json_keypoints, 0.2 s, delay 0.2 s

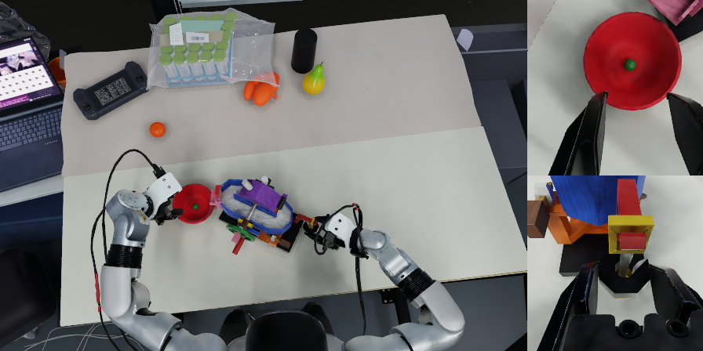R 292 -83 74, 37 76 -54, 90 -44 0, 36. L 341 245 113, 30 -40 -87, -80 -60 0, 41. Camera 64 33 1021, 36 0 -93, -1 -100 -1
{"right": {"points": [248.0, -174.0, 138.8, 267.3, -71.0, 74.0, 317.5, -95.5, 74.1]}, "left": {"points": [305.6, 293.3, 216.5, 316.9, 227.0, 112.6, 365.7, 263.1, 112.6]}}

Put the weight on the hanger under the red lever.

{"right": {"points": [245.6, -176.6, 124.5, 281.7, -80.8, 61.2, 299.6, -89.7, 61.1]}, "left": {"points": [305.5, 293.2, 216.6, 316.6, 226.8, 112.6, 365.8, 263.3, 112.6]}}
